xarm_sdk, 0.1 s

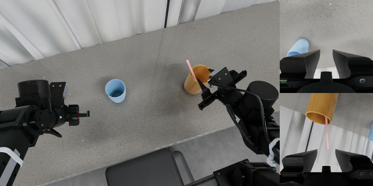R 322 -283 218, 91 14 -38, -25 94 -24, 47. L 364 173 186, 27 -12 -95, 32 95 -3, 29. Camera 156 5 763, 32 -11 -94, -35 -94 -1
right.set_servo_cartesian([322.4, -282.7, 218.0, -147.6, 63.0, -135.6])
right.set_gripper_position(474)
left.set_servo_cartesian([363.8, 172.8, 186.5, -178.1, 17.4, 161.8])
left.set_gripper_position(289)

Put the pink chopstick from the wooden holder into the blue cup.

right.set_servo_cartesian([332.5, -279.8, 212.4, -147.4, 61.5, -133.3])
right.set_gripper_position(465)
left.set_servo_cartesian([353.6, 187.5, 192.8, -177.8, 18.1, 162.2])
left.set_gripper_position(304)
